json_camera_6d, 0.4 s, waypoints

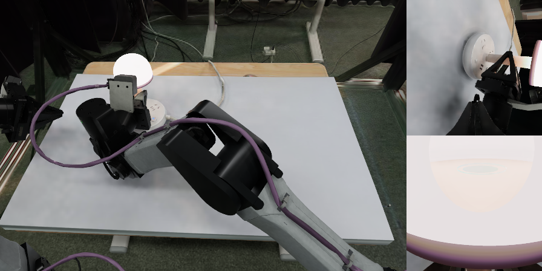R -159 -102 708, 19 -71 68, 98 11 -16, 22. L -318 -48 617, 63 -6 77, 45 -78 -43, 0. Camera 565, -3 -64 -77
{"right": {"position": [-0.159, -0.102, 0.708], "rotation": [-0.039, -0.699, -0.714, 0.981, 0.107, -0.159], "gripper": 0.022}, "left": {"position": [-0.318, -0.048, 0.617], "rotation": [-0.627, -0.621, 0.471, 0.453, -0.782, -0.428], "gripper": 0.000}}

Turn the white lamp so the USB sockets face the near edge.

{"right": {"position": [-0.155, -0.114, 0.706], "rotation": [-0.033, -0.689, -0.724, 0.982, 0.112, -0.150], "gripper": 0.000}, "left": {"position": [-0.318, -0.048, 0.617], "rotation": [-0.626, -0.622, 0.470, 0.453, -0.781, -0.429], "gripper": 0.000}}
